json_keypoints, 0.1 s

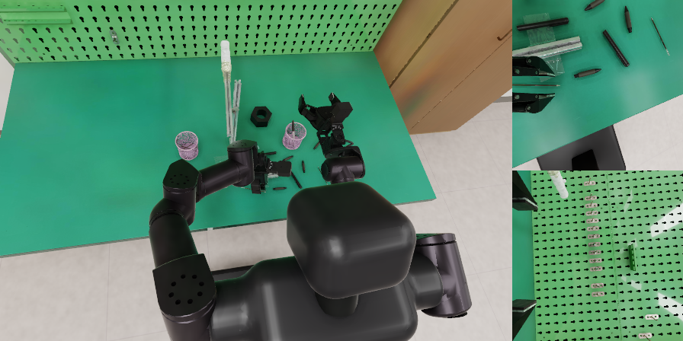R 662 -228 325, 100 8 4, 8 -99 -9, 112. L 423 -34 62, -11 -32 -94, -95 31 1, 23. Camera 7 184 1154, 40 -17 -90, -15 -98 11
{"right": {"points": [542.3, -237.7, 319.6, 656.4, -162.7, 330.9, 667.2, -293.9, 318.6]}, "left": {"points": [436.3, 4.4, 174.4, 402.8, -27.7, 61.7, 443.3, -40.9, 61.5]}}

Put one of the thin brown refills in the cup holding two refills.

{"left": {"points": [432.3, 1.7, 147.8, 399.5, -31.4, 35.0, 441.5, -44.6, 35.3]}}
